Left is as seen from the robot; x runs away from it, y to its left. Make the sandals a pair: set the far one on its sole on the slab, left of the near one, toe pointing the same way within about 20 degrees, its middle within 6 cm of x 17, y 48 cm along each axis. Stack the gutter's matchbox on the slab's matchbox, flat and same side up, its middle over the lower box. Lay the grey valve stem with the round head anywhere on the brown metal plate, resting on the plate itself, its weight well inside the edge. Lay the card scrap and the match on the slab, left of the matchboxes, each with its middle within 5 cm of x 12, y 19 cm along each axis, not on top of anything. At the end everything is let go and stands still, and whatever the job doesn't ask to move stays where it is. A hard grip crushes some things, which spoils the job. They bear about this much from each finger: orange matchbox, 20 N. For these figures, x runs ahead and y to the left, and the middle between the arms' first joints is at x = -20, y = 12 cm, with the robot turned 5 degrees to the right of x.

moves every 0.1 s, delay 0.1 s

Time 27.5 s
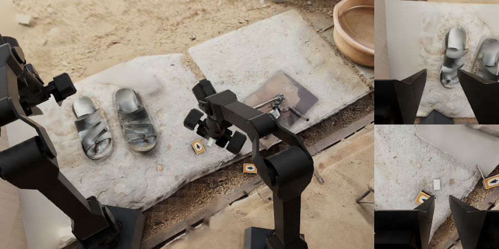C564 R520716334502600500584499446023 L403681346496599510587499549050

R496505501
hold
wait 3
R503508506501497499500
R507516511500494499500
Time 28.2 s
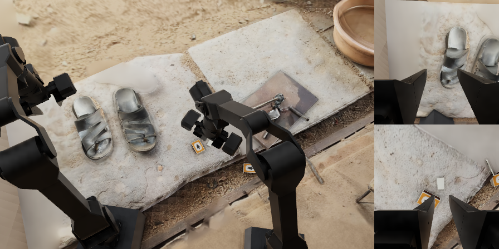C564 R519718334501600499584499446023 L403681346496599510587499549050

R506520509500495500500
R503519505
R500514501
R500508500
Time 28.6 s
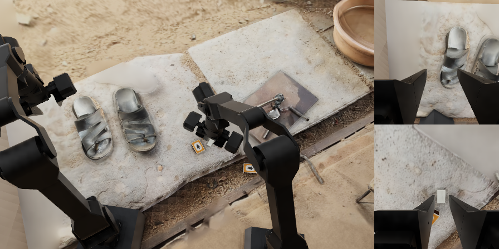C564 R521725337501600499587499450023 L402681346496599510587499549050

R500503500500500500495
R500502500500500500495
R500500499500500500495
R500500500500500500495
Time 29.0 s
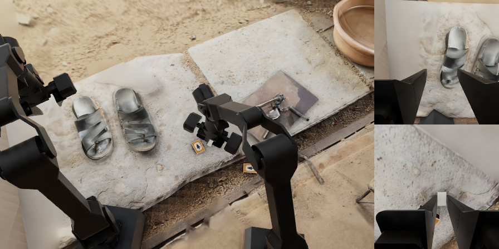C564 R521726337501600499587499450017 L402681346496599510587499549050

R500500500500500500495
R500500500500500500495
R500500499500500500495
R500500500500500500495
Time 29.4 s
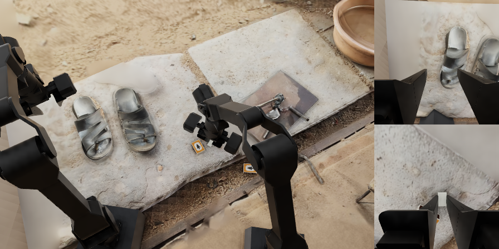C564 R521726337501600499587499450011 L402681346496599510587499549050

R499500500500500500495
R500500501500500500495
R500500500500500500495
R499491500500500500508
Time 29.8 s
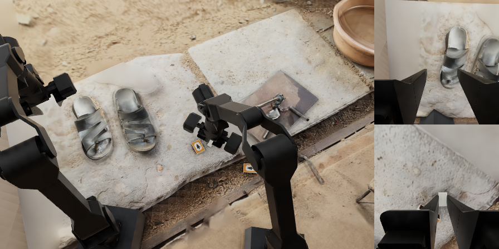C564 R521726337501600499587499450010 L402681346496599510587499549050

R498483499
R489479502
R483481503
R480486504
